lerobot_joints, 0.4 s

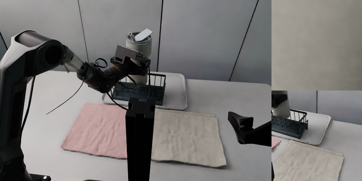R joints 5 3 -29 12 54 -14, 121 -258 293, 89 26 -36, 29 -96 2, 100. L joints -29 119 -60 -1 -50 0, 492 37 196, 87 -48 -8, -48 -88 0, 82. Camera -223 -34 614, 77 9 -63, 12 -99 0
{"right_j1.pos": 5.3, "right_j2.pos": 2.7, "right_j3.pos": -29.3, "right_j4.pos": 12.3, "right_j5.pos": 54.3, "right_j6.pos": -13.6, "right_grip.pos": 100, "left_j1.pos": -28.7, "left_j2.pos": 119.4, "left_j3.pos": -60.3, "left_j4.pos": -0.8, "left_j5.pos": -50.2, "left_j6.pos": 0.4, "left_grip.pos": 82}

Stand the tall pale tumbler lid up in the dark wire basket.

{"right_j1.pos": 5.3, "right_j2.pos": 2.7, "right_j3.pos": -29.3, "right_j4.pos": 12.3, "right_j5.pos": 54.3, "right_j6.pos": -13.6, "right_grip.pos": 100, "left_j1.pos": -28.7, "left_j2.pos": 123.9, "left_j3.pos": -59.9, "left_j4.pos": -0.6, "left_j5.pos": -55.1, "left_j6.pos": 0.1, "left_grip.pos": 41}
